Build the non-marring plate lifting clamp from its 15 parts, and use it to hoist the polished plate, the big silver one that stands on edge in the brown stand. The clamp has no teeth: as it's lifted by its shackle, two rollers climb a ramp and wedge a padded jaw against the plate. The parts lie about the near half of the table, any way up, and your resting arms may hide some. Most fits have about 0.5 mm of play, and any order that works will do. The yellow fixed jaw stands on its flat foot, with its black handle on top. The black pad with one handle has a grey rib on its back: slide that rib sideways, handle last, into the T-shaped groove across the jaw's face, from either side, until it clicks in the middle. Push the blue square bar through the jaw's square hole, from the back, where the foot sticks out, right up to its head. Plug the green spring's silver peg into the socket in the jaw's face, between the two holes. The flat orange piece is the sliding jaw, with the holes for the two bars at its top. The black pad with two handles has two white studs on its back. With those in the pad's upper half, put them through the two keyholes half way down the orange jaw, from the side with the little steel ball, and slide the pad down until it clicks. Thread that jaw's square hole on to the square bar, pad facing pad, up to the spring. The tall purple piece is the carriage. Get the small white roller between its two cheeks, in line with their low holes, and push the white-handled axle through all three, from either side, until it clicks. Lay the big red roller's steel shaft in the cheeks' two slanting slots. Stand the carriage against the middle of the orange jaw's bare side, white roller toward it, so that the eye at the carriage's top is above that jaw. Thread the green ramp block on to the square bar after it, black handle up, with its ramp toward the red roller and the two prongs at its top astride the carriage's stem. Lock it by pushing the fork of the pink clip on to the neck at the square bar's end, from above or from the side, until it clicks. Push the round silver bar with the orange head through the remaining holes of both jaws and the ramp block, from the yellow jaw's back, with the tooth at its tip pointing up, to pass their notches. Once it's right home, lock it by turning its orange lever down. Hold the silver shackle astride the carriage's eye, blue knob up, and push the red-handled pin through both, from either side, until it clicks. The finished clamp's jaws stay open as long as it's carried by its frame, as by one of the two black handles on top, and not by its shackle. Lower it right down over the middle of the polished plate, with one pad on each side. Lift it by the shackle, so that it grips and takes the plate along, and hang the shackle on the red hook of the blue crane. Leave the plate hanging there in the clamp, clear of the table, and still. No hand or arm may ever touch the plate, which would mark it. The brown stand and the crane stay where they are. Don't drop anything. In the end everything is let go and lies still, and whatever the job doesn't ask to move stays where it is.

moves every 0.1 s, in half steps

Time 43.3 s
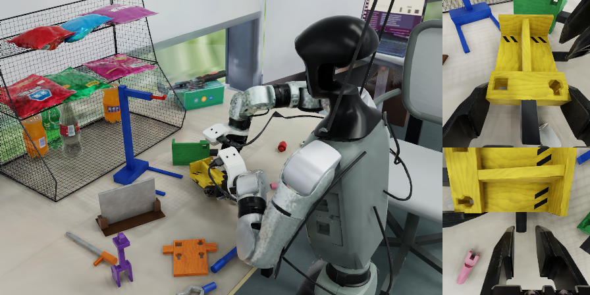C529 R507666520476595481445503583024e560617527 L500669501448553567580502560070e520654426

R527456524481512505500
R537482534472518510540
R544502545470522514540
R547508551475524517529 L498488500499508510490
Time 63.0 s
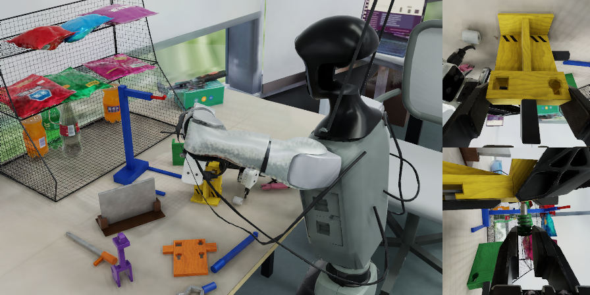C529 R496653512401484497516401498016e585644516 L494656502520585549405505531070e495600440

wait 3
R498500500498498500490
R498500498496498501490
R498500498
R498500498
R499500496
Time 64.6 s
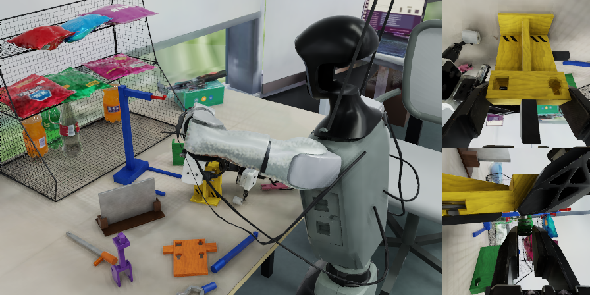C529 R495654510401484497516401500016e584645515 L494656502520585549405505531070e495600440

R498498488
R496498487
R496498485
R498498488
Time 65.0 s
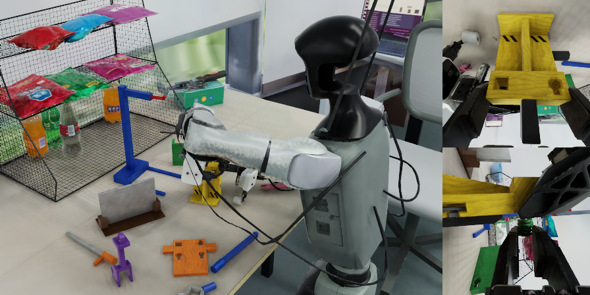C529 R495654509401484498516401499016e583645515 L494656501520585549405504530070e495600440

R499498490
R499498490
R499498490
R499498490
R499498490
R499498492
R499498492
R499498494
R499500494
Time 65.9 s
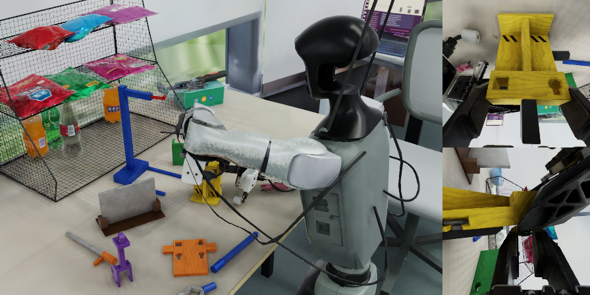C529 R495653507401484496516401500016e583646515 L494656502520584550405504531070e495600440

R499500504
R501500508 L496502497
R501500508 L496502497
R502500512
R504500515
R502500514
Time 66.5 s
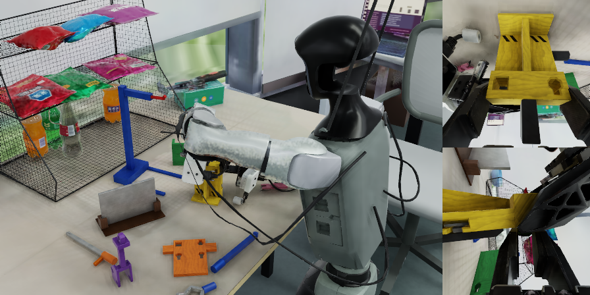C529 R495653507401484495516401500016e583645515 L494656502521584550405505532070e495600440

R500500512 L496502497
R500500512 L496502499
R501500510 L496500499
R501500510
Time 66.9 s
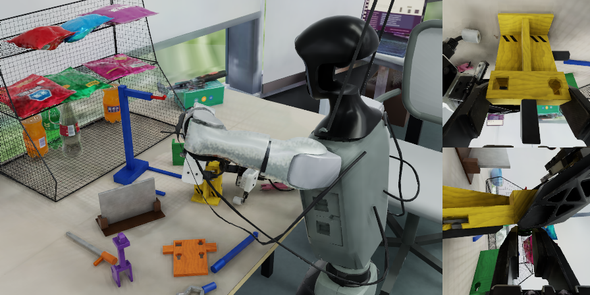C529 R495653508401484495516401500016e583645515 L494656502521584549405505531070e495600440

R501500508
R501500506
hold
hold
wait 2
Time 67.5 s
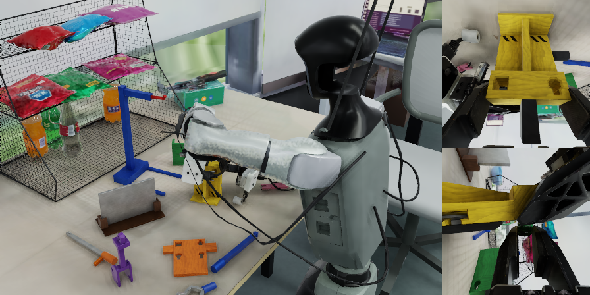C529 R495653509401484496516401499016e584645515 L494656502520584549405505531070e495600440

R500500500500500500514
R500500500500500500512
R500500500500500500509
R501502496
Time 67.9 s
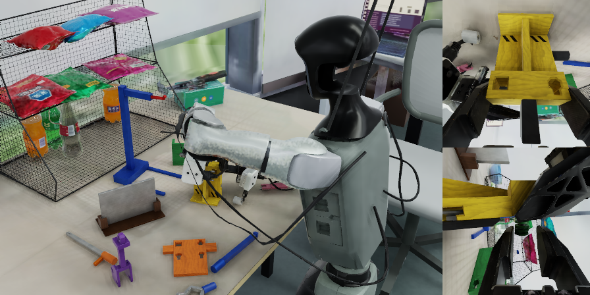C529 R495653509401483496517401499027e584645515 L494656502520585549405505531070e495600440

R501502496
R501502496
R527508498
R555512500
R565496510488496502500
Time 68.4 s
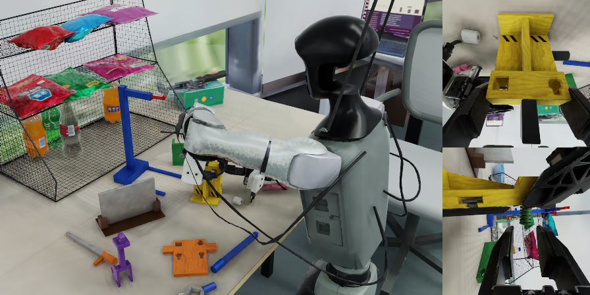C529 R501655510401485497515401500027e588644515 L494656502520585549405505531070e495600440

R558470517474496508500
R539460520462496509500
R528460516454496509500
R518462513450498509500
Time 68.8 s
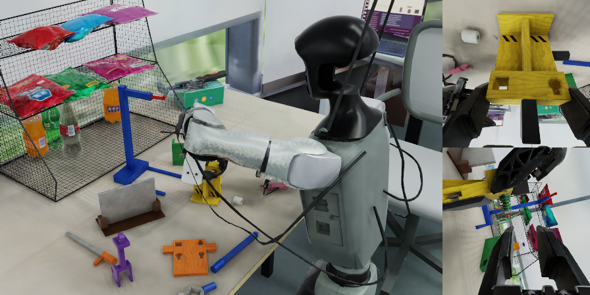C529 R508650513402481498518404520027e595639517 L494656502520585549405505531070e495600440

R518468513450498509500
R515474510450500507500
R513478510451500505500
R511484508449502503500
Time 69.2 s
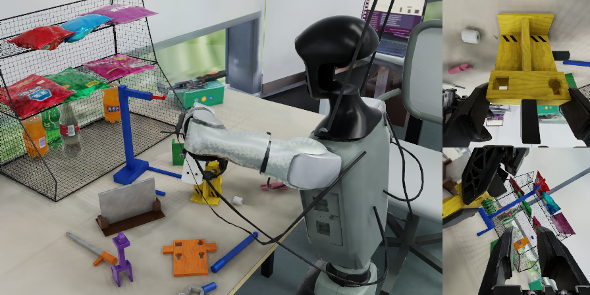C529 R511646514403478504522415547027e598638516 L494656502520585549405505531070e495600440

R509488507449500501500
R508494503452502499500
R506498501452502499500
R505506497450504497500
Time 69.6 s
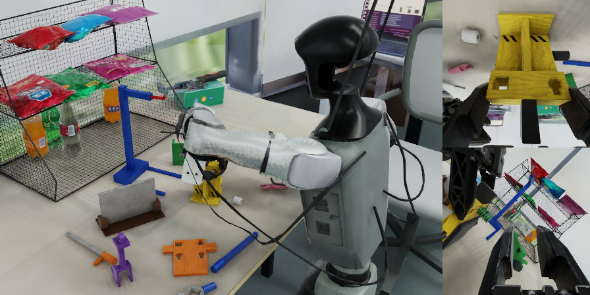C529 R512645515403480512522431569027e599639515 L494656502520585549405505531070e495600440

R501512494450504497500
R499518490451506493500
R498524488451506491500
R499532480451506489500e504524470
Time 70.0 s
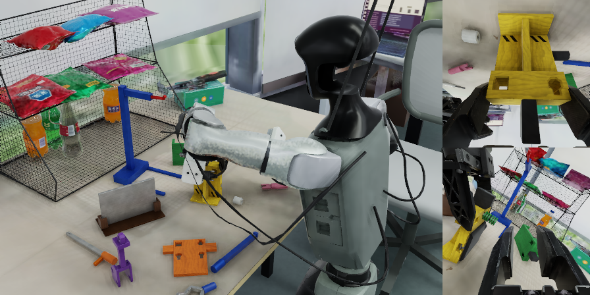C529 R511647513403488520524453585027e600641512 L494656502520585549405505531070e495600440

R498538475451506487500e501526466
R496544471454506485500
R493546467456506483500
R492556456455506479500
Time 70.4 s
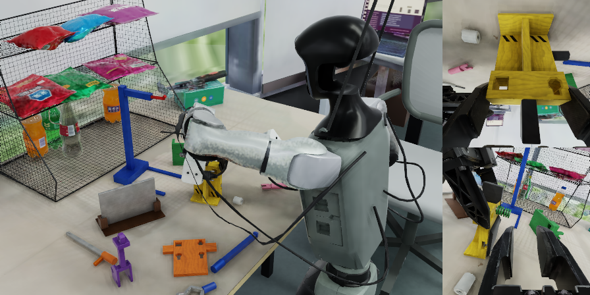C529 R510652510403500526525474593027e599646507 L494656502520585549405505531070e495600440

R493562450455506477500
R493558450462504480500
R493550452470504483500
R496542459478502485500
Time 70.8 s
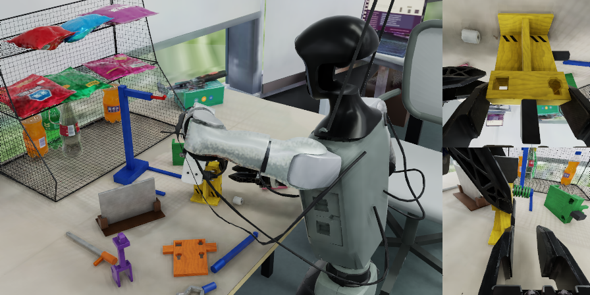C529 R508662502406517529528494596027e596651501 L494656502520585549405505531070e495600440

R497536465484502487500
R494528471487500490500
R492522474491500493500
R491518476493498495500
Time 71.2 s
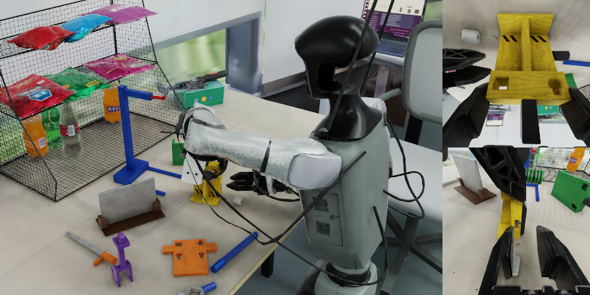C529 R507666499407524529529499596027e594652498 L494656502520585549405505531070e495600440

R495516479493498495500
R492512485494498497500
R488508488
R485506492
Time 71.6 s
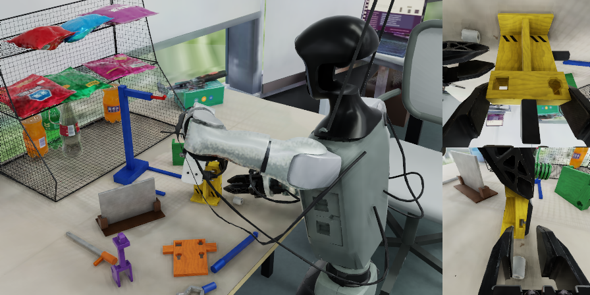C529 R505667498408525528529500596027e592653498 L494656502520585549405505531070e495600440

R489504492
R495504493
R499502492
R501502490
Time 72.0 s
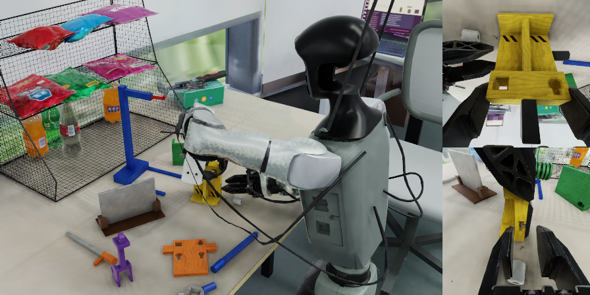C529 R504667499408526529530500595027e590654498 L494656502520585549405505531070e495600440

R501502490
R499500490
R499500490
R501500492
R501500494
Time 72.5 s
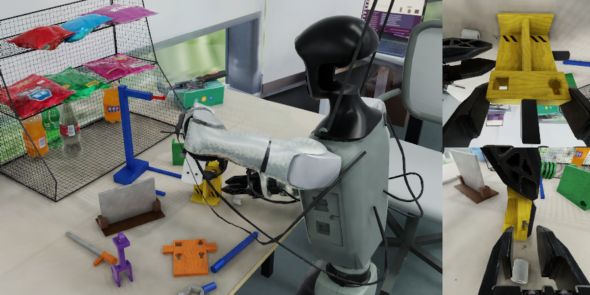C529 R504667497408526528529501596027e590654497 L494656502520585549405505531070e495600440

hold
hold
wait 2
R496500499
R490500497498502502500
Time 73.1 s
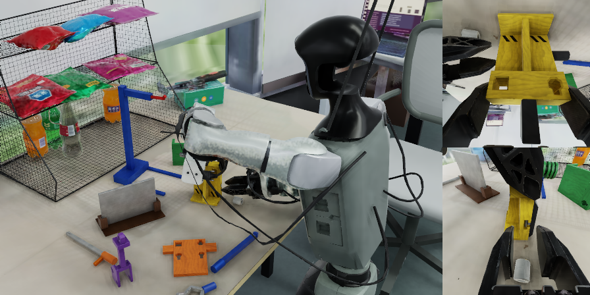C529 R504667497407526527529502596027e590654497 L494656502520585549405505531070e495600440

R488500498
R492502501
R493502503
R493500505
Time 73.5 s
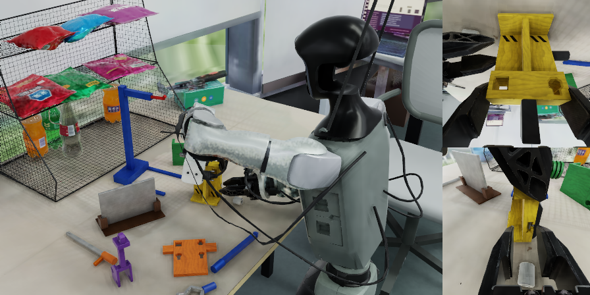C529 R503668496407526527529502596027e589654496 L494656502520585549405505531070e495600440

R493500505
R493498505
R493498505
R493498505
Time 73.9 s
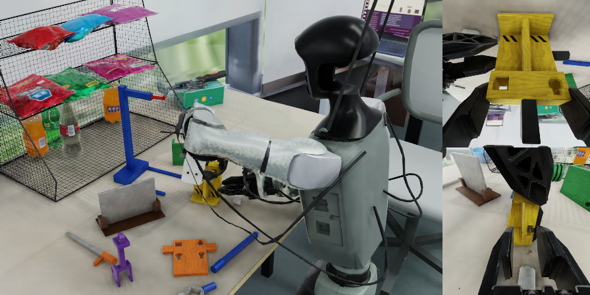C529 R502667497407526528529502596027e588654497 L494656502520585549405505531070e495600440

R495502505
R497502504
R497500504
R497498504
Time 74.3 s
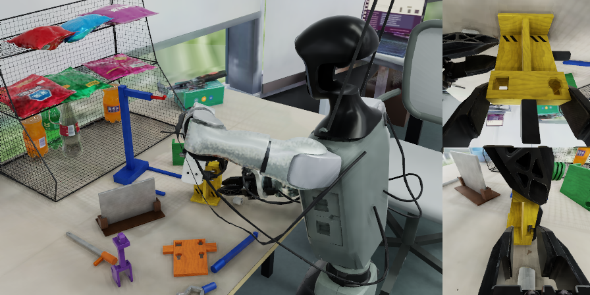C529 R501668497408526528529502596027e588654497 L494656502520585549405505531070e495600440

R497498504
hold
hold
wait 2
L500502498500502498514
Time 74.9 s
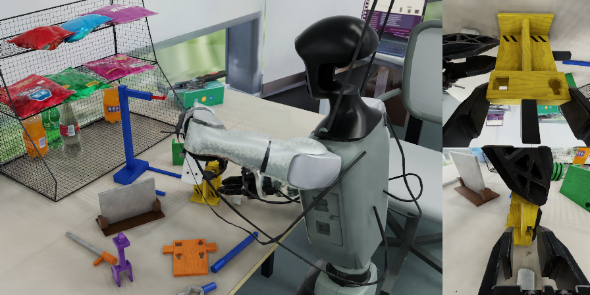C529 R501667497408526528530502595027e588654497 L494656502520584550405505531070e495600440

L500502498500502498513
L502502498500500498511
L496504497
L498504498
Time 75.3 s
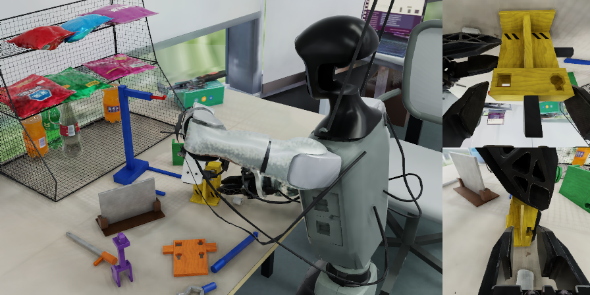C529 R501667497408526528530502595027e588654497 L494655502522584550405505532081e495600440

L500504498
hold
R506498499500500500511 L496478487
R510494499500500500511 L492454474
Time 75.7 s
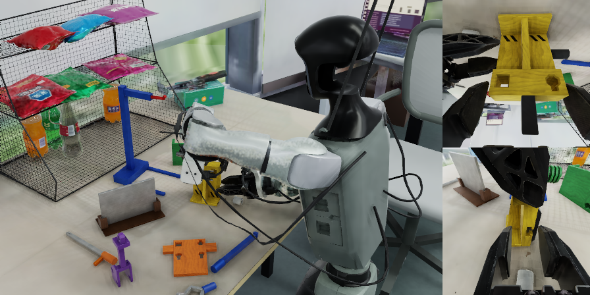C529 R501667497408526528530502595034e588654497 L493654500520584550405505530081e495599438

R510488501500500500506 L494450471501494492500
R505484505 L502462476503486482500
R503482509 L502482484504476474476
R502480510 L499492490506468473476
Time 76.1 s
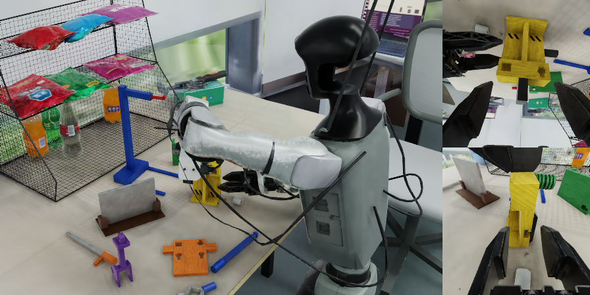C529 R502665498407526528529502596037e588654497 L491648496522582553403513520066e494597433

R501486508 L499500494506464471486
R501494504 L495502491504462470500
R502498502 L493504491504464472500
L492504489502462472500
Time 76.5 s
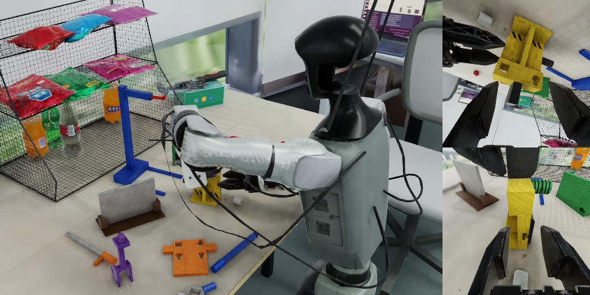C529 R502664498407526528529502596037e588654498 L489650493522577560404529498058e493599429

L490506484502462472500
L490506484500462472500
L490510482500462472500
L493510481498462471500
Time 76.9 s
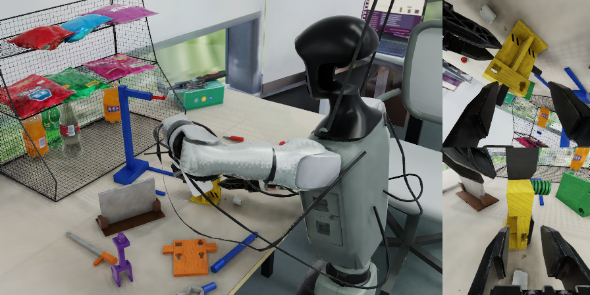C529 R502663498407525528529502596037e588654498 L487652490519575564413543476058e493601425

L493510479498462471500
L491510478496462471500
L492514474494462471500
L492516471494462471500
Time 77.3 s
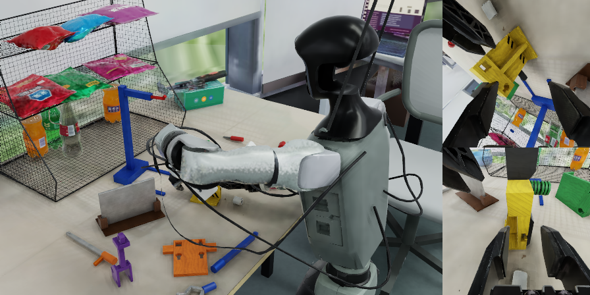C529 R502663499407525528530502596037e588654498 L485655485515574566429554455058e493603421

L493518467492462471500
L495518467492462471500
L499518465490464470500
L495518463490462470500
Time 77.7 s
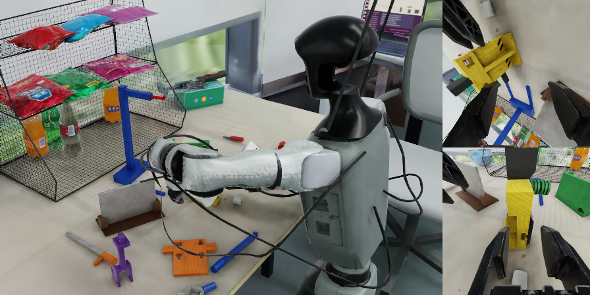C529 R502663499407526528530502595037e588654498 L483658478512576564450560438058e494604416

L502518462490464470500
L502520460490464470500
L504520458489464468500
L508520459489466468500
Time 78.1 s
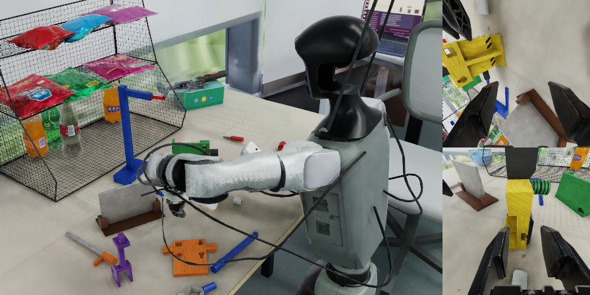C529 R502663499407526528530502595037e588654498 L482661470511578561475562425058e496604412

L509518455489466466500
L509516453489466466500
L511516453487466466500
L513516453487466466500
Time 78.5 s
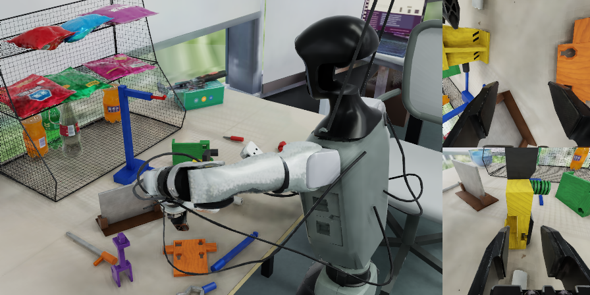C529 R502663499408526528530502595037e588654498 L483664462513581557502558418058e497605408

L515514452487466466500
L517512452489468464500
L518510450489468464500
L520510450489468464500
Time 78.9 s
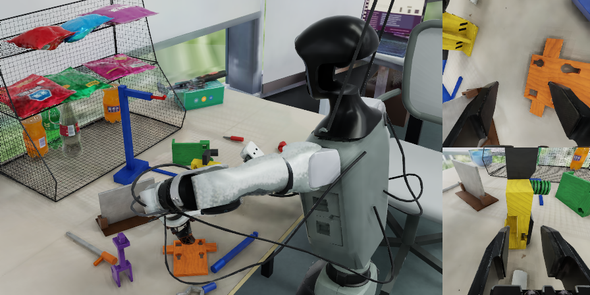C529 R502663499408526528530502595037e588654498 L484666454517582554525550417058e499605405

L520506450489468464500
L521506451489468462500
L521502451489468462500
L521500451489468462500
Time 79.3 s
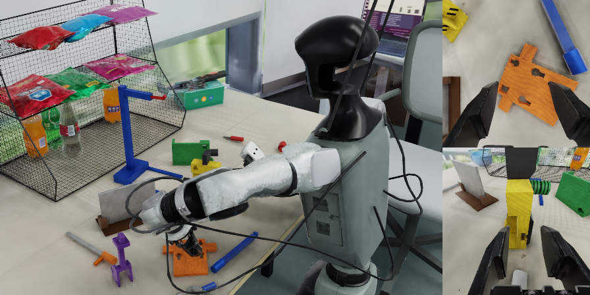C529 R502663499408526528530502595037e588654498 L487667444524582552552534421058e501604401

L521496451492468460500
L521494453493470463500
L515494468498478473500
L514494474497482477500
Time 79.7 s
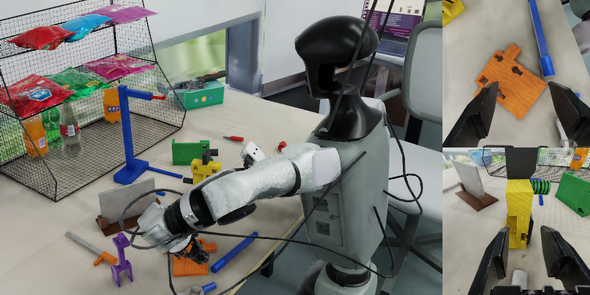C529 R502663499408526528530502595037e588654498 L490666437531579553568520429058e504604399

L512496473497482479500
L512496473497482479500
L511496477499484482500
L508498485500490486500
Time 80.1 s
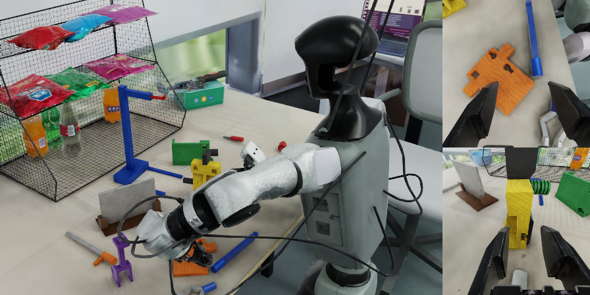C529 R502663499408526528530502595037e588654498 L491665433534577554575513435058e505604397

L508502487500490488500
L512508488498488486500
L516510488498488484500
L516510486499486482500
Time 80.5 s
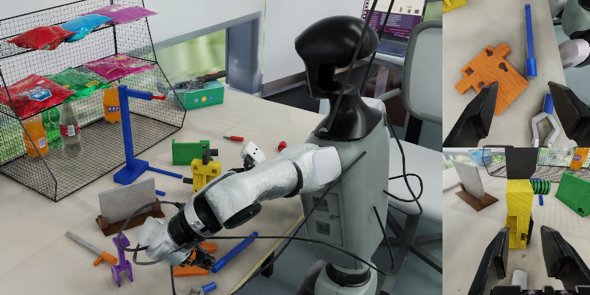C529 R502663499408526528530502595037e588654498 L493665432536575556578508439058e505605397

L512508490498490488500
L507506495499494492500
L505504497
L505504497
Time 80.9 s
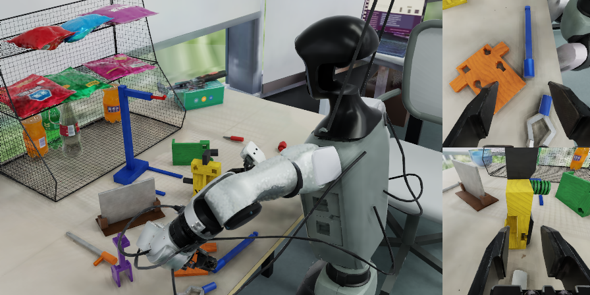C529 R502663499408526528530502595037e588654498 L493665431537573557581505441058e505605397

L505504495
L505504495
L505504497
L504502499
